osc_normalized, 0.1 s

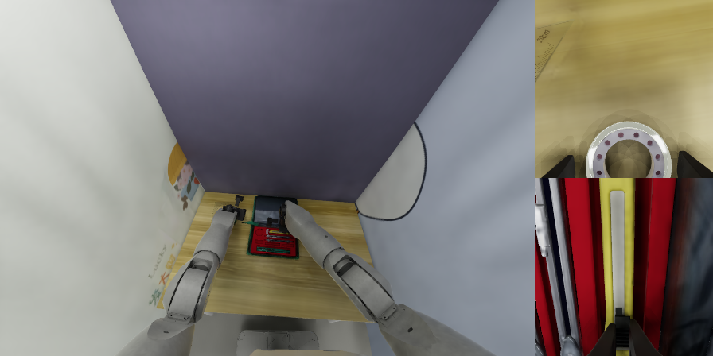R 600 -32 28, -5 1 -100, 100 -8 -5, 8. L 722 241 16, 51 -14 -85, -26 -97 0, 55. Base. Camera 157 61 944, 69 1 -73, 1 -100 0

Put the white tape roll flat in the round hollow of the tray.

[0.003, 0.000, 0.005, 0.000, 0.000, 0.000, 0.93, 0.000, 0.000, 0.000, 0.009, -0.001, 0.000, 0.13, 0.000, 0.000, 0.000]
